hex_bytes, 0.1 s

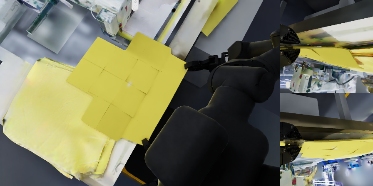R 241 1090 350, -95 30 -2, -30 -94 17, 9. L 27 1091 -25, -46 30 83, -30 -94 17, 10. Camera 1145, 0 98 19, 100 0 0

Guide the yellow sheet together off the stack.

7E37EE7E9800800800FFF7DA7F18118017FB80AFFF
